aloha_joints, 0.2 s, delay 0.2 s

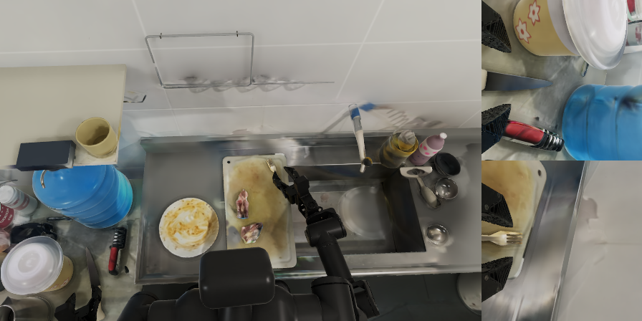R joints 3 -24 11 -98 -19 19 10, 540 -204 199, 84 34 -42, 38 -93 1, 41. L joints 55 11 37 -97 35 1 -16, 116 589 126, 73 31 -61, 40 -92 0, 68. Camera 35 -14 1513, 39 -2 -92, -5 -100 0
[0.968, 0.194, 0.654, -1.691, 0.616, 0.017, -0.286, 0.71, 0.049, -0.422, 0.185, -1.706, -0.329, 0.334, 0.169, 0.43]

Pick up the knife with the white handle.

[0.868, 0.247, 0.595, -1.443, 0.602, -0.105, -0.326, 0.71, 0.018, -0.396, 0.210, -1.615, -0.306, 0.274, 0.182, 0.43]
